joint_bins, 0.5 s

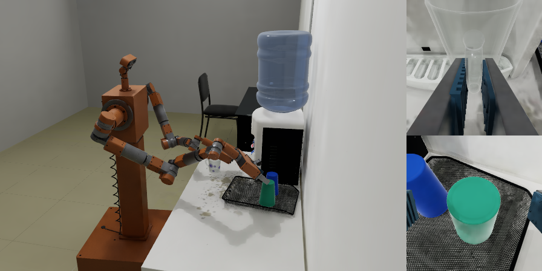R joints 151 -96 -56 -70 -2 84 -41, 757 -346 150, 73 20 -65, 26 -97 -1, 88. L joints -117 -115 145 -71 45 69 -59, 666 -37 86, 90 -6 -43, -7 -100 -1, 10. Torso joints 0. Base. Camera 641 -1914 922, -10 93 -34, 99 11 0

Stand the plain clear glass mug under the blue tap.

128 128 128 128 128 128 128 254 126 130 131 131 126 127 122 0 128 128 128 128
